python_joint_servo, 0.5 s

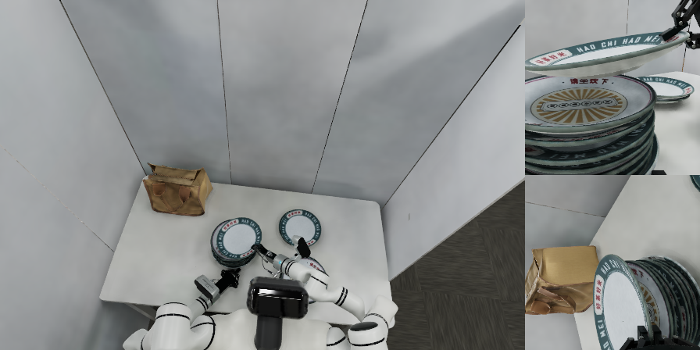R joints 25 106 -136 -108 -163 -43 287, 345 72 173, 49 67 -56, -31 -46 -83, 8. L joints 13 -108 134 55 -1 42 -14, 291 137 35, 76 -55 -35, -59 -81 0, 0. Camera -94 24 1387, 54 3 -84, 8 -100 2
right.servo_j([0.434, 1.852, -2.373, -1.890, -2.841, -0.755, 5.014])
right.gripper.move(0.008)
left.servo_j([0.221, -1.889, 2.339, 0.956, -0.014, 0.725, -0.243])
left.gripper.move(0.000)

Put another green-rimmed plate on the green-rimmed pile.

right.servo_j([0.379, 1.504, -2.226, -1.907, -2.436, -0.572, 4.836])
right.gripper.move(0.000)
left.servo_j([0.240, -1.885, 2.346, 0.973, -0.014, 0.722, -0.234])
